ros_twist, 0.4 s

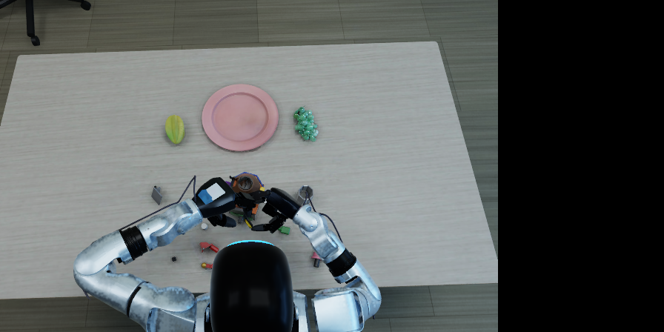R 216 2 183, -50 86 -10, 84 51 17, 25, tips -52 67 119, -50 98 126, -62 41 42. L 219 26 218, -20 -44 -87, 43 -84 33, 27, tips 6 71 132, 7 102 129, 45 43 58. Camera -10 0 1082, 38 0 -92, -4 -100 -1

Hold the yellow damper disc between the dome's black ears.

right_twist: {linear: {x: 0.000, y: 0.000, z: 0.001}, angular: {x: 0.00, y: 0.00, z: 0.00}}
right_gripper: {position: 0.000}
right_thumb: {thumb_x: 0.000, thumb_y: 0.000, thumb_z: 0.000}
right_index: {index_x: 0.000, index_y: 0.000, index_z: 0.000}
right_middle: {middle_x: 0.000, middle_y: 0.000, middle_z: 0.000}
left_twist: {linear: {x: -0.006, y: -0.029, z: -0.045}, angular: {x: 0.02, y: -0.02, z: 0.02}}
left_gripper: {position: 0.023}
left_thumb: {thumb_x: 0.000, thumb_y: 0.000, thumb_z: 0.000}
left_index: {index_x: 0.000, index_y: 0.000, index_z: 0.000}
left_middle: {middle_x: 0.000, middle_y: 0.000, middle_z: 0.000}
